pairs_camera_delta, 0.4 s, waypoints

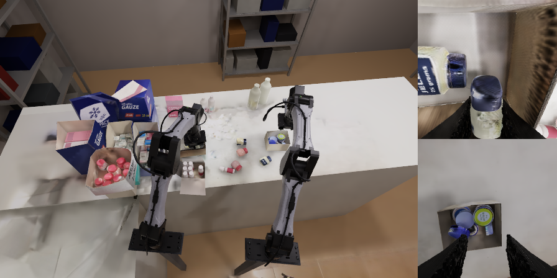R 368 -54 1056, 12 35 93, 99 2 -13, 46. L -53 44 1101, 14 60 79, 98 -18 -4, 28. Camera 967, 1 -57 -82

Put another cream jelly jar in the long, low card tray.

R: position x=+0 y=+0 z=+1 rotation rx=+0.4 ry=+0.1 rz=+0.0 grip=-1 | L: position x=+0 y=-5 z=+6 rotation rx=+0.6 ry=-0.1 rz=+0.1 grip=+15
